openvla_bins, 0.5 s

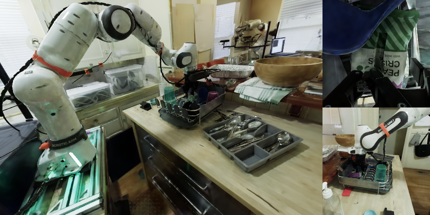R 206 -89 943, 11 84 53, -89 32 -33, 46. Camera 443, -11 -90 -43

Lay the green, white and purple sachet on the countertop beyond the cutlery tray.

128 128 128 129 128 128 20
